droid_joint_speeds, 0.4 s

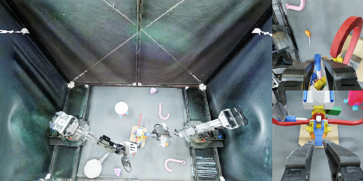R joints 14 -18 56 88 -17 -72, -31 -99 141, 9 80 -59, 99 -14 -5, 13. L joints -22 8 22 55 30 31, -97 -23 144, 14 -71 -69, 14 71 -69, 11. Camera -219 16 1240, 44 -1 -90, 1 -100 1

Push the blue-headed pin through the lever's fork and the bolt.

[-0.03, 0.02, -0.02, -0.02, 0.03, 0.00, 1.00, 0.00, 0.00, 0.00, 0.00, 0.00, 0.00, 1.00]
